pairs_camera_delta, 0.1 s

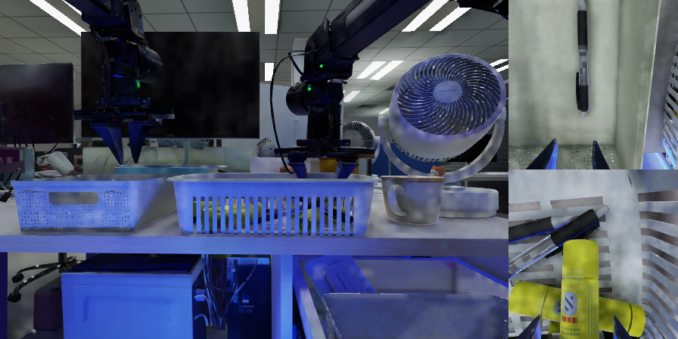R 118 45 510, 1 99 14, 99 1 -14, 44. L -221 -22 500, 1 99 15, 100 -1 -4, 23. Camera 103, 0 -100 -2

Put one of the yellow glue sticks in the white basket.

R: position x=+2 y=+3 z=-1 rotation rx=-0.5 ry=-0.1 rz=-0.5 grip=-44 | L: grip=+1
